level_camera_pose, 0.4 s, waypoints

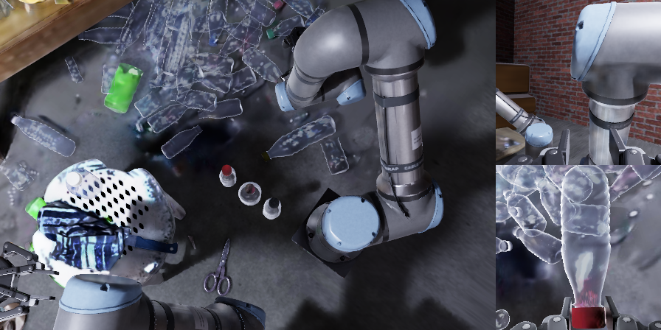R 109 1657 601, -43 90 -5, 72 38 58, 34. L -345 1055 9, 99 -8 -8, -8 -5 -100, 40. Camera 1844, 0 98 21, 100 0 0
R527914400457590495572538558034 L414764252599492492492495400040

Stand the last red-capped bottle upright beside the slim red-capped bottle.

R513893388451582471576556532000
